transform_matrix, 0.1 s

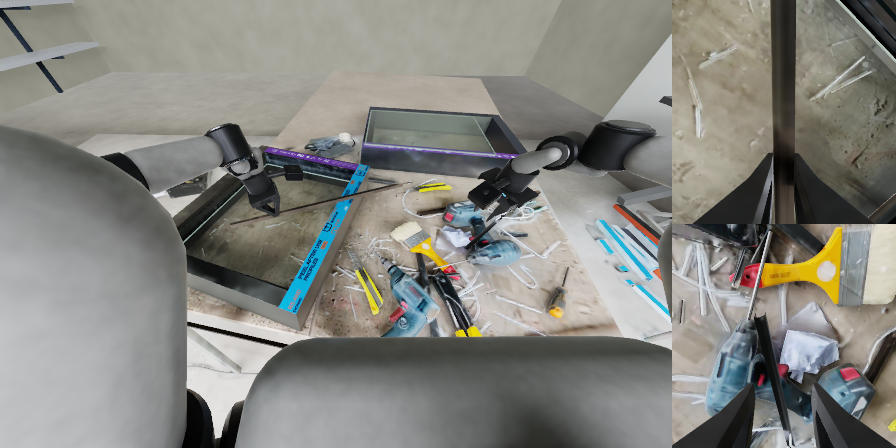R 478 -297 202, 8 11 -99, 86 50 12, 33. L 535 223 155, 8 -21 -97, -93 -36 0, 12. Base. Camera 63 61 588, 70 -1 -71, -1 -100 0
right matrix: -0.508 0.858 0.075 0.478 0.860 0.499 0.107 -0.297 0.054 0.119 -0.991 0.202; gripper: 0.033
left matrix: 0.353 -0.932 0.079 0.535 -0.909 -0.362 -0.209 0.223 0.224 0.002 -0.975 0.155; gripper: 0.012
base: 0.000 0.000 0.000

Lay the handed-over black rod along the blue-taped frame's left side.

right matrix: -0.573 0.813 0.102 0.484 0.819 0.567 0.083 -0.311 0.010 0.131 -0.991 0.197
left matrix: 0.405 -0.909 0.101 0.555 -0.886 -0.417 -0.203 0.266 0.227 -0.007 -0.974 0.158; gripper: 0.000
